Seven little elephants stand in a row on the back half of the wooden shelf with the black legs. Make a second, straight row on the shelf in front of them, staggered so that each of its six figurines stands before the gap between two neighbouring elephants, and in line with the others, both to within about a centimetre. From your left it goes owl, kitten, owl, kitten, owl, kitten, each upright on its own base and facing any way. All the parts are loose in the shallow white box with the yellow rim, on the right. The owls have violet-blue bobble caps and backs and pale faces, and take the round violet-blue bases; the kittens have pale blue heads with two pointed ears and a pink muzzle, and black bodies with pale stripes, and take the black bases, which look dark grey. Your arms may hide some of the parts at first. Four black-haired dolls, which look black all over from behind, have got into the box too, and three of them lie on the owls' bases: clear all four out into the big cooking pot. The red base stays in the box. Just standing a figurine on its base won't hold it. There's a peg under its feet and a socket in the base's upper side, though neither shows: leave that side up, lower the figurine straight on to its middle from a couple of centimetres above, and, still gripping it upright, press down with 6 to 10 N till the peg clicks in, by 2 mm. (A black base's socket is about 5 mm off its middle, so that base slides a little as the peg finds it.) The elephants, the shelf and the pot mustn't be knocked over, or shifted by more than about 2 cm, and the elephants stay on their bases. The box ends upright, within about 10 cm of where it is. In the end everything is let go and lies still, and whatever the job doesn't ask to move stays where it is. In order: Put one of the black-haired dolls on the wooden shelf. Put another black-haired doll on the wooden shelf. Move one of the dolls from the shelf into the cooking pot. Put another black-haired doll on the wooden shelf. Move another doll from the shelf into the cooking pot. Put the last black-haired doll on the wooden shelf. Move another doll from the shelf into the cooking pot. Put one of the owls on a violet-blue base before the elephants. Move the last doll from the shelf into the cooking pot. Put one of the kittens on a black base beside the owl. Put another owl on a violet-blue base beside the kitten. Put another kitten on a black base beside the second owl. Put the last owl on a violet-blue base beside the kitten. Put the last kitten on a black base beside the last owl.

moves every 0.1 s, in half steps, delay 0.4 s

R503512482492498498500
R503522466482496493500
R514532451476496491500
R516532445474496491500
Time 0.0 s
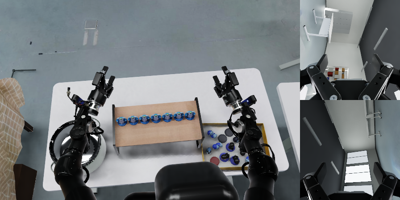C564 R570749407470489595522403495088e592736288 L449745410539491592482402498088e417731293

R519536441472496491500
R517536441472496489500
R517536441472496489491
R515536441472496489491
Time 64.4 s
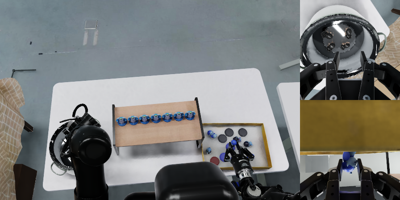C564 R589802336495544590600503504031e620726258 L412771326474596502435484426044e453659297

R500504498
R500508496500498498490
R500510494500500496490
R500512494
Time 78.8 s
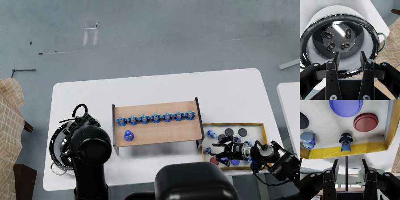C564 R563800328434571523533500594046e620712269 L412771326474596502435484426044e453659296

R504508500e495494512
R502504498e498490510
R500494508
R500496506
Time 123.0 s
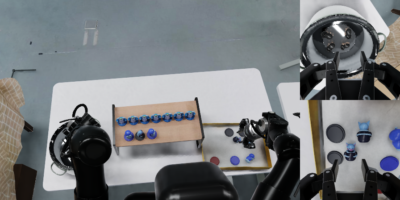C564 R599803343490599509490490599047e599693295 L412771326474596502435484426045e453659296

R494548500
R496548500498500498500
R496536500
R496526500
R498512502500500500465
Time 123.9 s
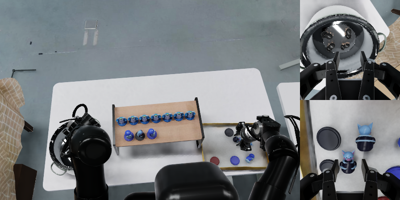C564 R598814343491599508490491599041e596702297 L412771326474596502435484426045e453659296

R500500502500500500481
R500464500
R504428496
R508442504
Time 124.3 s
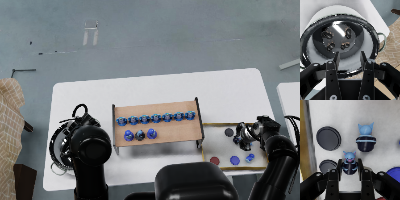C564 R598815343491599509490490599032e596702297 L412771326474596502435484426045e453659296

R506474508
R502496500
hold
R504498500
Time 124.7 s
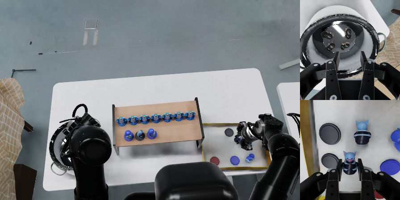C564 R598807342490599508490491599032e596697297 L412771326474596502435484426045e453659296

R504498500
hold
hold
hold
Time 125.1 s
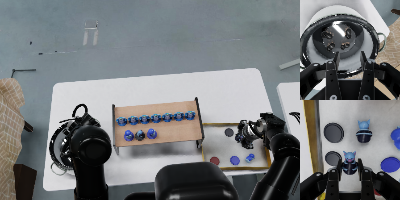C564 R598806342490599508490491599032e597695296 L412771326474596502435484426045e453659296

hold
R494502500500510500490
R488506497500522500490
R480508497500528500490
R478508497500530500490
R478508495500532500490
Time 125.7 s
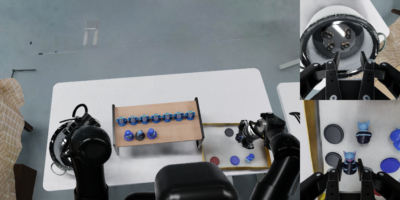C564 R599806342491599509492491599032e597694296 L412771326474596502435484426045e453659296

R476508495500534500490
R476510495500534500490
R476510495502532500490
R476510495500532500490
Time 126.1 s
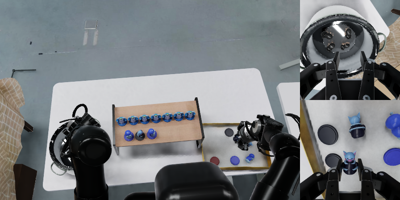C564 R596807342494599510513491599032e596693297 L412771326474596502435484426045e453659296

R476510493500534502490
R476512493500532502490
R479514487498532500490
R482514491498530500490
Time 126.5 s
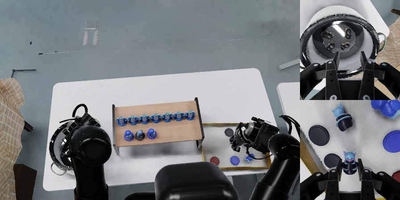C564 R591809341497599512538490592032e596693297 L412771326474596502435484426045e453659296

R482516491498526500490
R488520493500518500490
R488522491498510500490
R494514494498504500514
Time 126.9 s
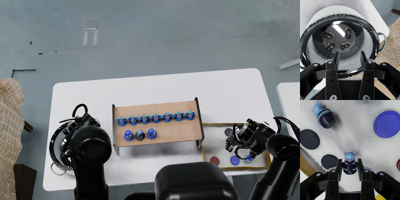C564 R588810341499599514558489581032e596694297 L412771326474596502435484426045e453659296

R498506498500500500513
R500502500500500500510
hold
hold
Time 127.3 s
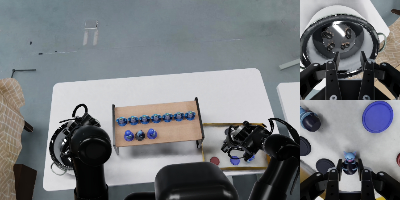C564 R585814339501599513569490572033e595697298 L412771326474596502435484426045e453659296

hold
hold
R500466500
R500428500
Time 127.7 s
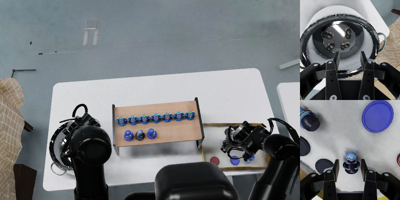C564 R585814339501599513569490572044e595697298 L412771326474596502435484426045e453659296

R502442508
R502478508
hold
hold
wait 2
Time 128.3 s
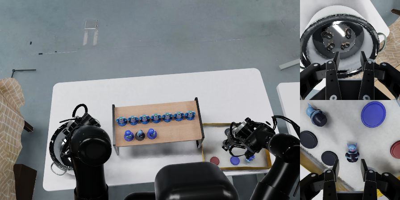C564 R585806340501599513569490572044e597691296 L412771326474596502435484426045e453659296

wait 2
R502498498508498510500
R504498496513498519500
R511498488513500523500
R509500488515498527500
R513500489517498529505
R515500485517500529505
R515500485519500531505
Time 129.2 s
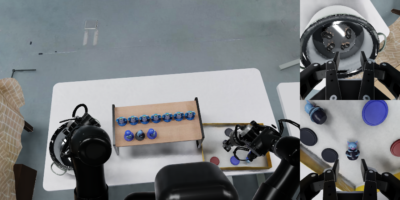C564 R585805340492598520568491572044e601690292 L412771326474596502435484426045e453659296

R515502487519498531500
R517502487517498529500
R515502487517498527500
R513506489509500514500
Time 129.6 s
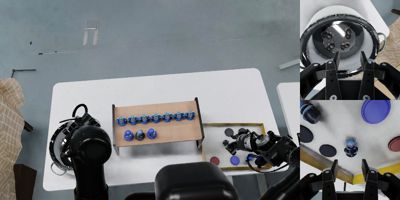C564 R585804339470590532567496574049e610693285 L412771326474596502435484426045e453659296

R509510488
hold
hold
hold
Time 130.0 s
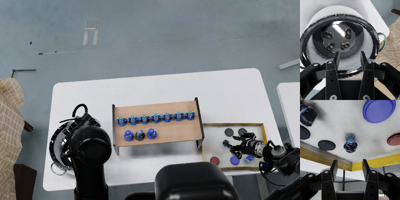C564 R587803337453577542566499575050e615698279 L412771326474596502435484426045e453659296

R494518506500498502500
R488534507500496500500
R484546505498494500500
R482546507498494500500
R486538503
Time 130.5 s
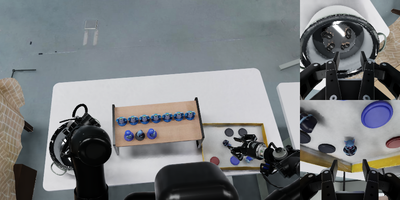C564 R588804337452577543567500575050e615700279 L412771326474596502435484426045e453659296

R488526501
R494514500500498502462
R496504500500500502462
R498502498500500500475
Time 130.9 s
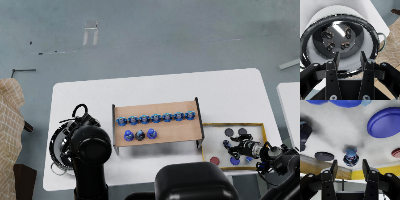C564 R585811339451577541564500577050e613707283 L412771326474596502435484426045e453659296

R498500500500500500482
R498500500500500500482
R498500500498500500482
R506468490
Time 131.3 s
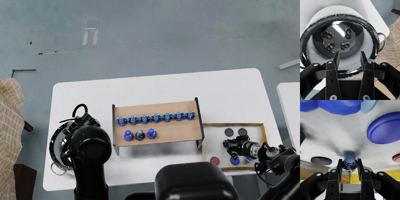C564 R585814339450577541564500577032e612710283 L412771326474596502435484426045e453659296

R517434483
R520446495
R512476507
R502496500
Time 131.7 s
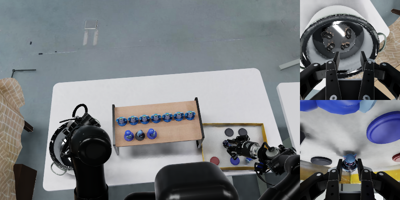C564 R585814339451577541564500577032e612709284 L412771326474596502435484426045e453659296

hold
hold
hold
hold
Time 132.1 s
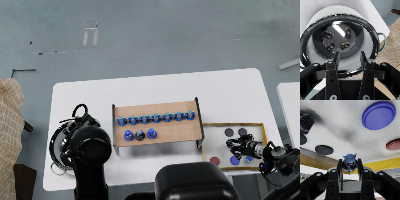C564 R586805337450577541564501577032e615702280 L412771326474596502435484426045e453659296

hold
R505502518510498496490
R511504534520498495490
R508508538526498493490
R506510536528496493490
R505508530528496491490
R505508526528498489490
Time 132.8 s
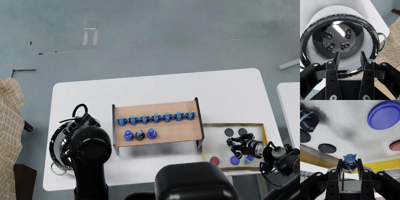C564 R587805338451576543564498577032e615702280 L412771326474596502435484426045e453659296

R500508510516500495490
R500508506516500495490
R501504512526500489490
R498508506516500493490
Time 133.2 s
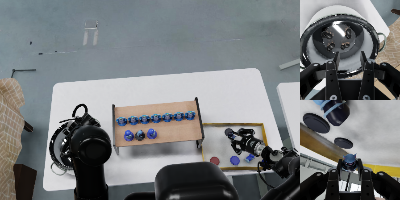C564 R590805348455567559561474575032e613708282 L412771326474596502435484426045e453659296

R494508496521474467490e496512502
R498502498537448436490e494504506
R502500500543440424490
R498498504545438424490
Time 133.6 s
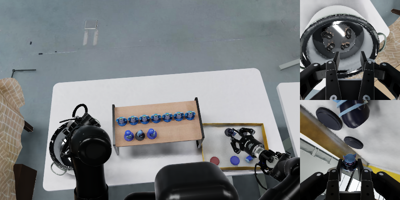C564 R590806350460559569559459570032e612712283 L412771326474596502435484426045e453659296

R494496508545438428490
R492496506543440428490e515508479
R500500502543442426490
R512504497543446426490
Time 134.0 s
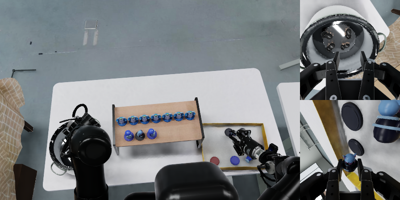C564 R591807349462560570506426567032e611713284 L412771326474596502435484426045e453659296

R506502498543444428490
R504500498543442428490
R498498502543440426490
R494496508543442426490e496496508
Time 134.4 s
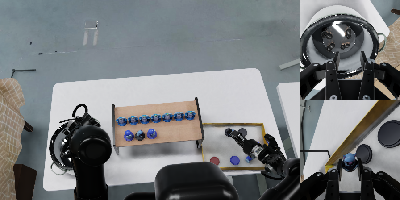C564 R590807350461558572438426526032e612713283 L412771326474596502435484426045e453659296

R493496514534468453490e504510492
R505496516529494479490
R508508504518502491490
R502510504516502493490
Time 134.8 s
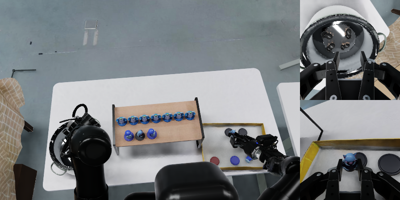C564 R591807349461556573408471473031e611714284 L412771326474596502435484426045e453659296

R504506510521502489490
R516512501514506491490
R516516491504506496490
R508510492
